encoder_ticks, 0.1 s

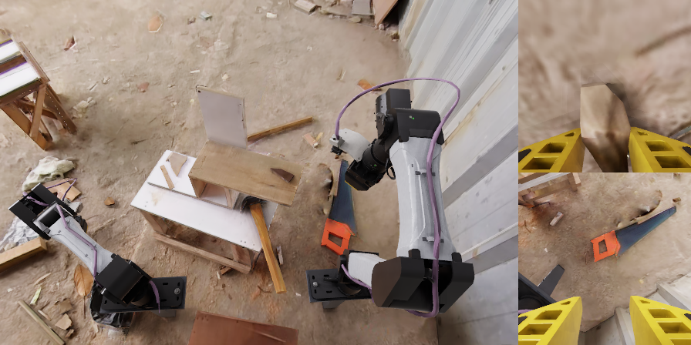R joints -9 67 76 -87 -6 -57, 199 -277 510, 24 7 -97, 74 -66 13, 35. L joints 52 182 132 -40 -1 47, 297 650 0, -1 1 -100, 9 -100 -1, 31. Camera -174 -24 1132, 53 -3 -85, -5 -100 0
1950,2806,2917,1059,1978,1405,35,2640,4117,3546,1598,2040,2581,31

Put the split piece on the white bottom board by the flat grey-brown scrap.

1950,2806,2917,1059,1978,1405,35,2638,4019,3478,1557,2048,2579,18
